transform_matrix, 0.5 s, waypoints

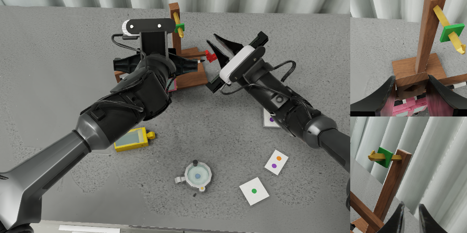R 458 -42 173, 74 67 3, 61 -69 38, 13. L 415 75 185, 79 2 -61, 3 -100 0, 30. Camera -1 -5 715, 46 7 -88, 6 -100 -4
right matrix: -0.277 0.610 0.742 0.458 0.263 -0.694 0.670 -0.042 0.924 0.381 0.032 0.173; gripper: 0.013
left matrix: 0.613 0.031 0.790 0.415 0.019 -1.000 0.024 0.075 0.790 0.001 -0.613 0.185; gripper: 0.030

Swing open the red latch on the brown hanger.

right matrix: -0.273 0.612 0.743 0.458 0.258 -0.697 0.669 -0.043 0.927 0.374 0.033 0.172; gripper: 0.028
left matrix: 0.613 0.030 0.789 0.415 0.020 -1.000 0.023 0.075 0.790 0.002 -0.613 0.185; gripper: 0.000
